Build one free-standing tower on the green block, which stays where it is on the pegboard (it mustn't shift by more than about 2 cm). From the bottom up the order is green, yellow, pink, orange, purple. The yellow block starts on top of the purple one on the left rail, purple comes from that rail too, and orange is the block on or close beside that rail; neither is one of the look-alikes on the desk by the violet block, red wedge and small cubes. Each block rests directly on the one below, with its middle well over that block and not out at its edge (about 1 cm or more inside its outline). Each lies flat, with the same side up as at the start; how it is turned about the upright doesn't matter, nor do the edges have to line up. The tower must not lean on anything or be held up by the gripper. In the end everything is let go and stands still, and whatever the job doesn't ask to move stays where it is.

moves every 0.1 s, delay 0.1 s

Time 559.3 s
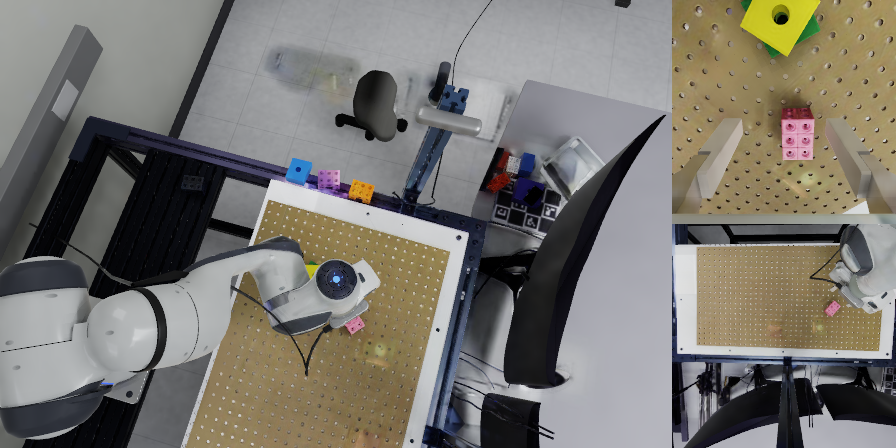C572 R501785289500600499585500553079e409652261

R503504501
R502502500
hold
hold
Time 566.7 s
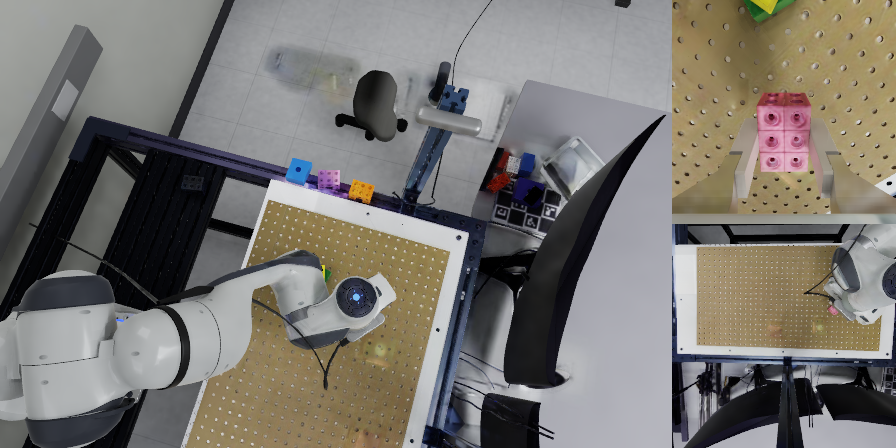C572 R509788283500600500585500553040e415656257

R484485515499519501490
R483486515499530501490
R483487515499537501490
R484488513499545500490
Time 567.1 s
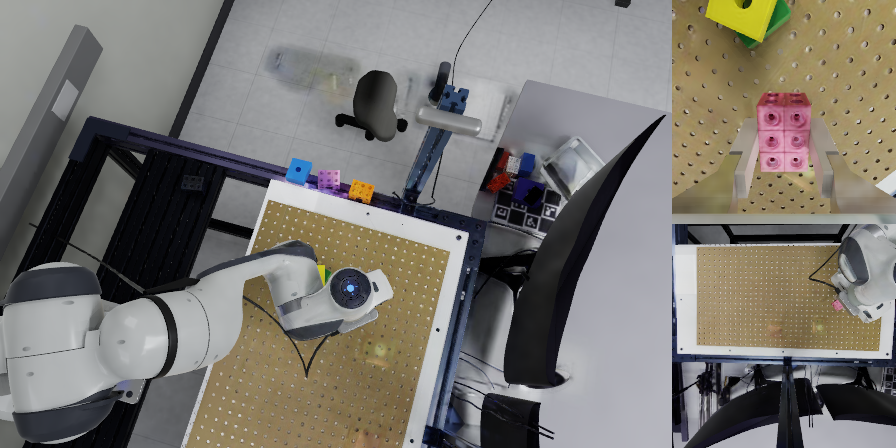C572 R506785288500600502593500536040e412654260

R484488511498550500490
R484488511498556500490
R485488511498559500490
R485488512499561500490
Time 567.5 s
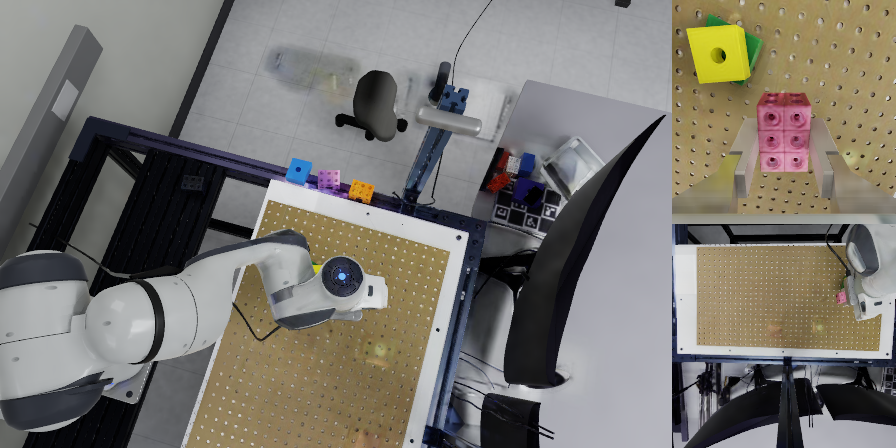C572 R502782292500600501599500485040e409651263

R485489511499562500490
R485489511499562500490
R485489511499561501490
R484490512499558501490
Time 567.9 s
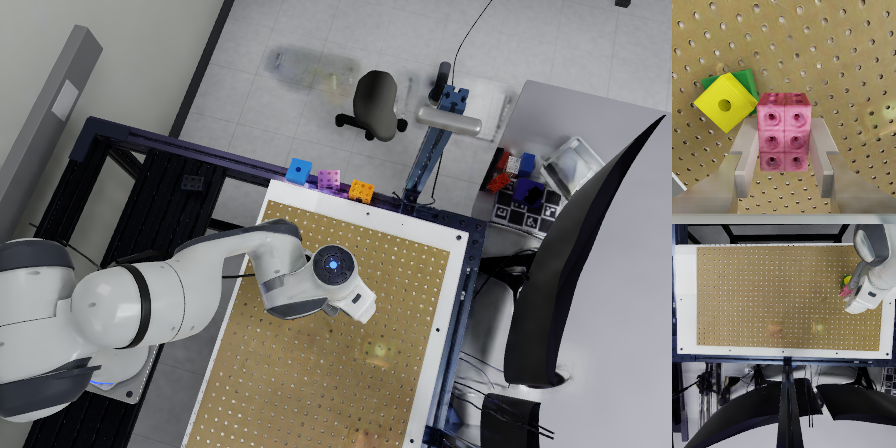C572 R498780296500600501570501429040e405649267

R484490512499555500490
R485491512499549500490
R484491512499544500490
R485492512499536500490
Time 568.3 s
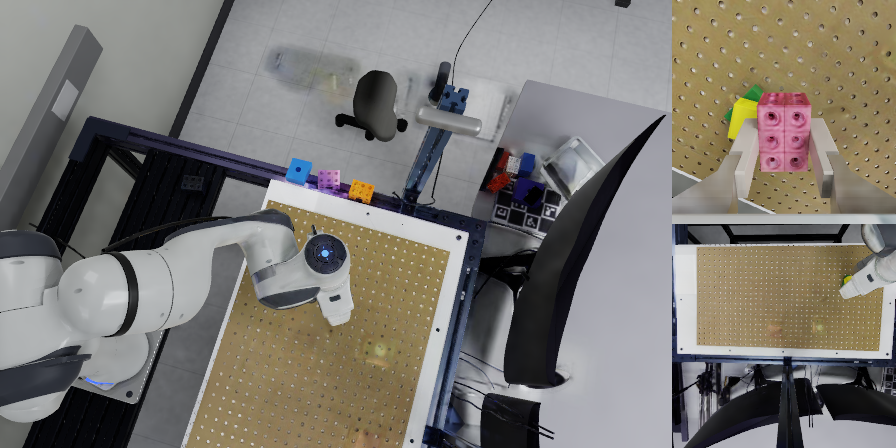C572 R495778301500600501523501403040e402648269

R485493512499529500490
R485496515499520500490
R484499517499512500490
R485508517499507500490
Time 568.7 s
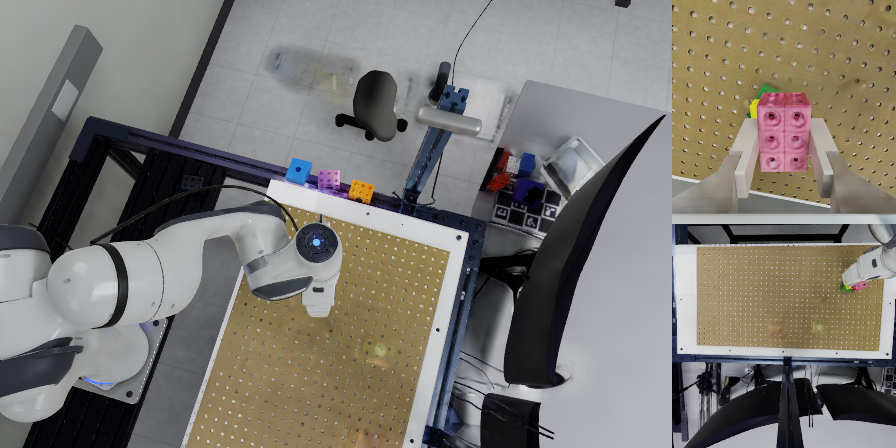C572 R491777306500600501495501400040e399647271

R486517516499504500490
R491521511499503499490
R495523506
R499522503
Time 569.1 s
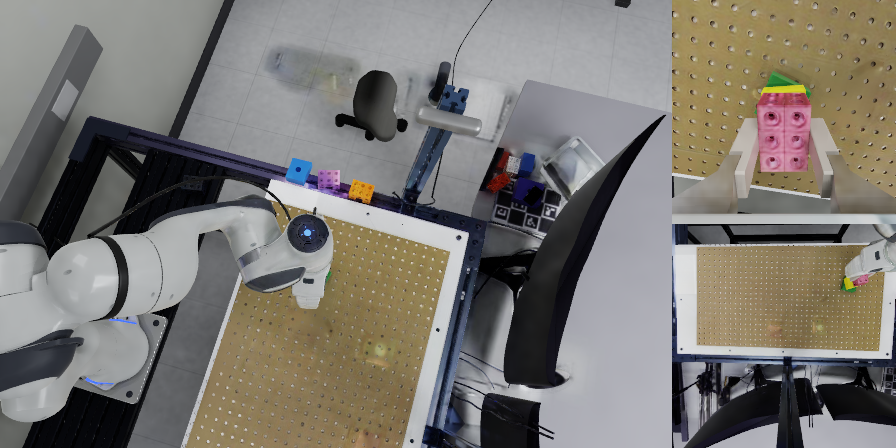C572 R487780309499600501493501400040e399647272

R502520501
R503516501
R503513500
R504509500
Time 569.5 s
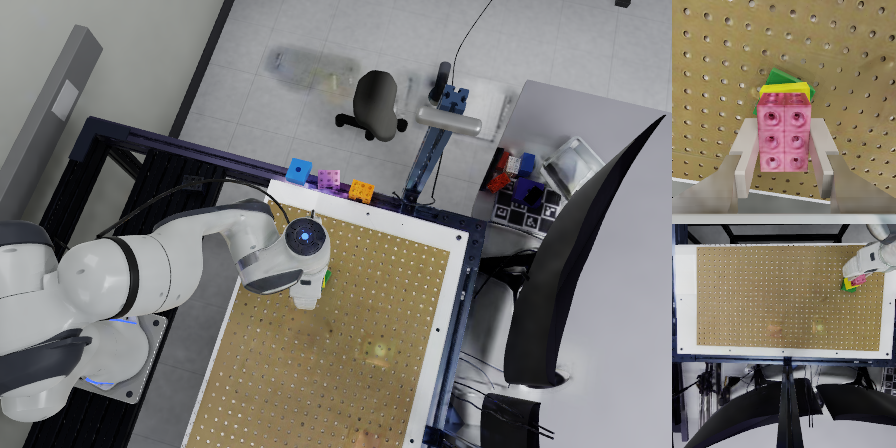C572 R485784310498600501492501400040e401648272

R504507500
R504506501
R504506501
R504506501
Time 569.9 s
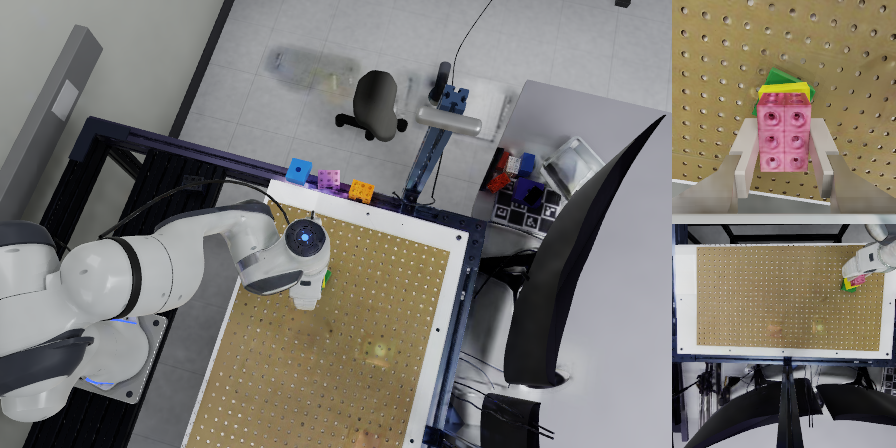C572 R485785309499600501492501400040e401648272

R504505501
R503504500
R502502500
R502500500
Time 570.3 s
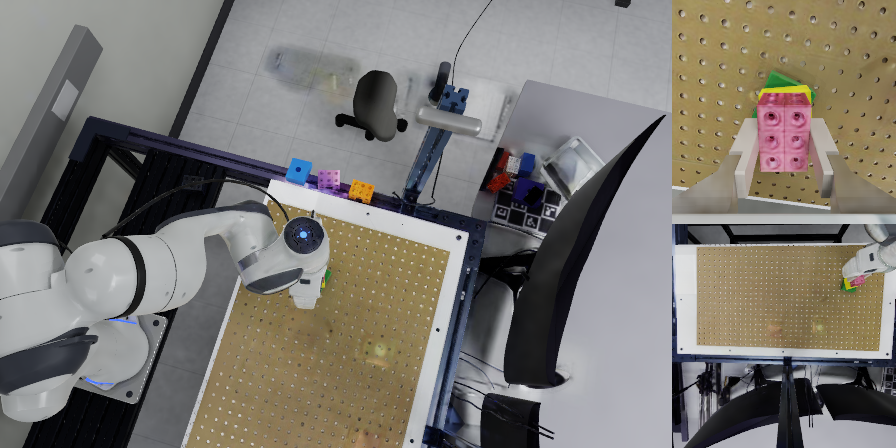C572 R486786310500600500491500400040e402648273

R502499500
R502499500
R502499501
R502499501
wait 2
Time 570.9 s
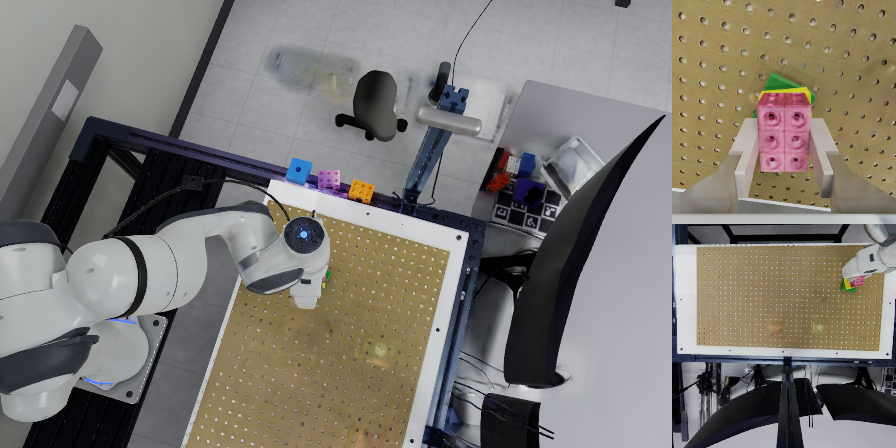C572 R486786310500600500491500400040e403649273

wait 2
R499500500500500501540
R499500500500500501540
R499500499500500501534
R499500499500500501514
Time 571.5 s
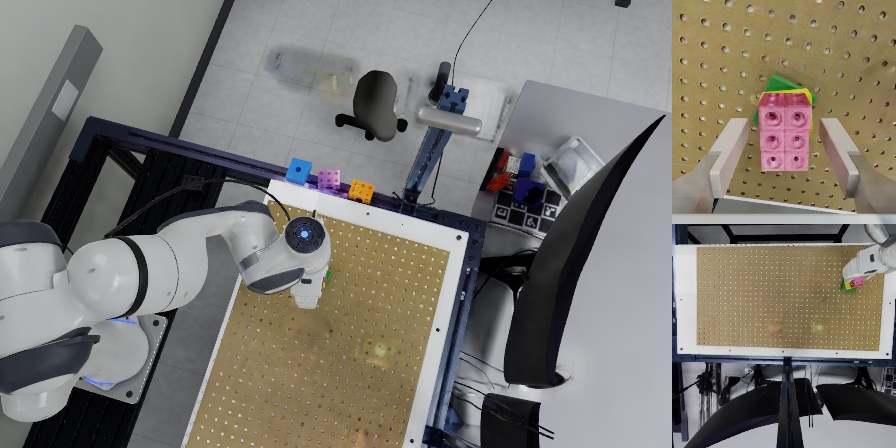C572 R487786310500600500491500400079e403649273

hold
hold
hold
R496494499
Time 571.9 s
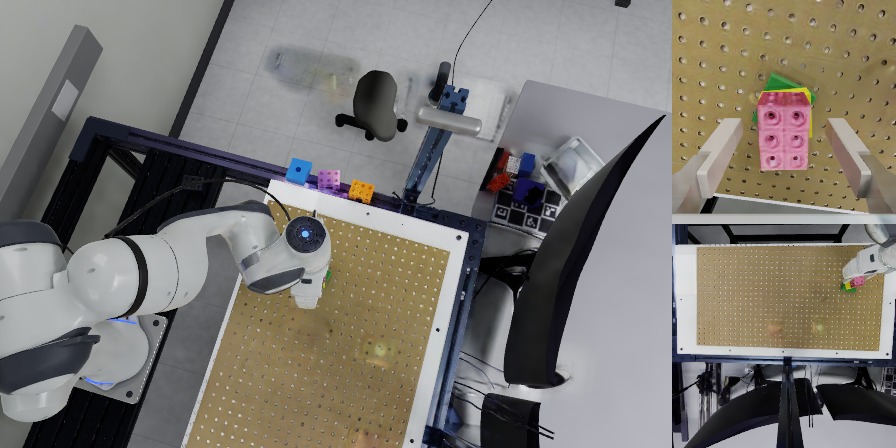C572 R486786310500600500491500400079e403649273

R493488498
R494471499
R495455500
R502448511501501499500
R508449522502502499500
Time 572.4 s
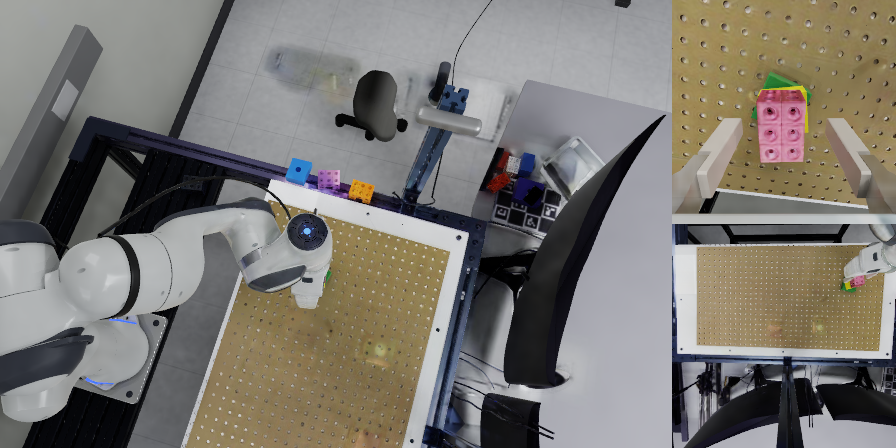C572 R487782309499600498491498400079e401648273

R518469543502504499500
R526489559502506500500
R532512573502508501500
R539529580502509501500
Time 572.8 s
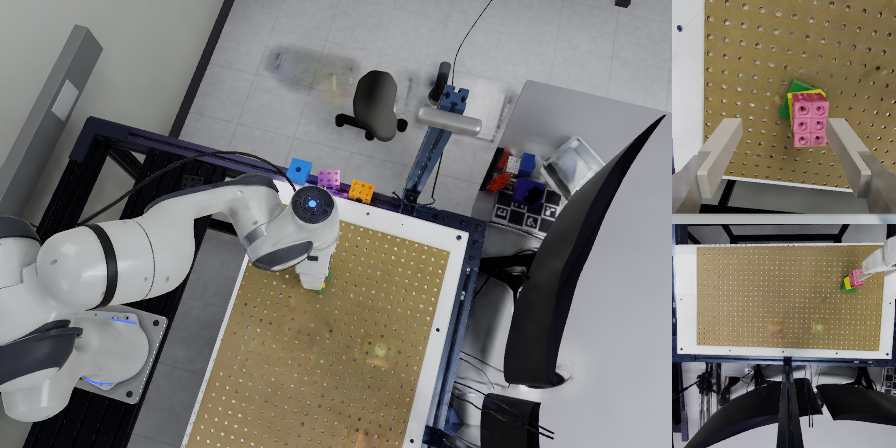C572 R492770320501600499487499401079e400648275

R543539581501510501500
R546543581500511502500
R545540576500510501500
R545536573500509501500
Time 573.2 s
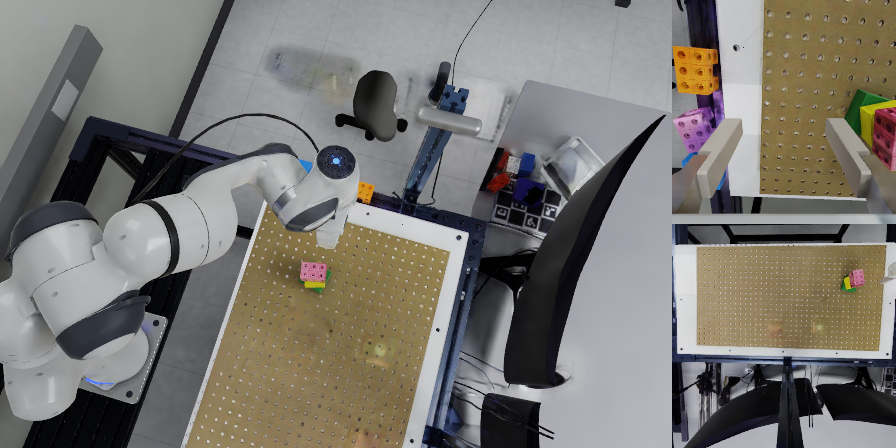C572 R502780344500600500477500403079e415659284

R539529562500507500500
R534523552499505499500
R525515536499503499500
R518509525
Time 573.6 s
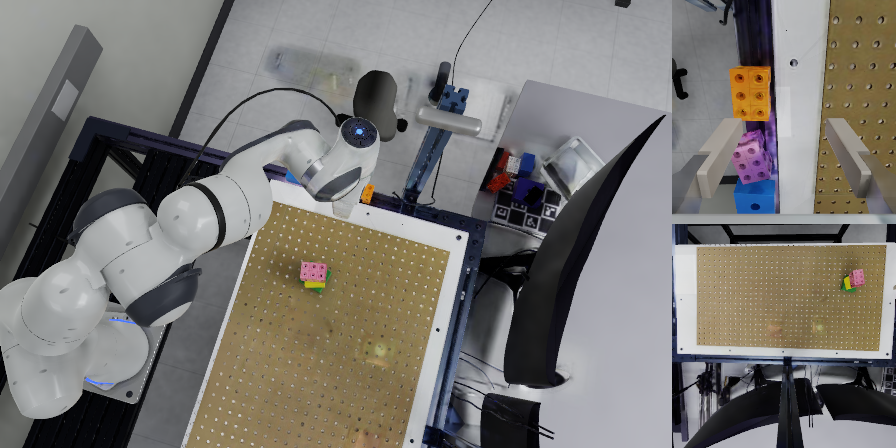C572 R511789362499600500470500405079e425675294

R512504513
R509500506
R506498502
R504498500
